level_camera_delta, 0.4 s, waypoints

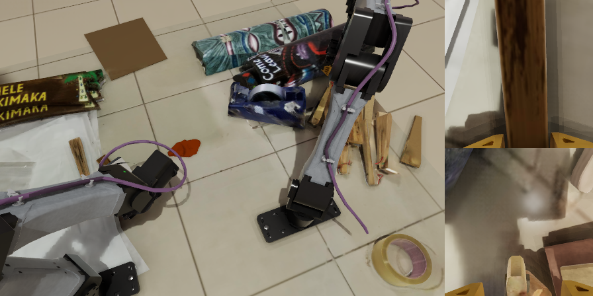R 336 626 619, 2 100 0, 89 -2 -45, 36. L -232 684 257, -35 86 36, 74 2 67, 20. Camera 697, -1 86 50, 100 1 0

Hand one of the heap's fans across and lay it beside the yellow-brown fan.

R491524493493499506501 L503497500500500498480
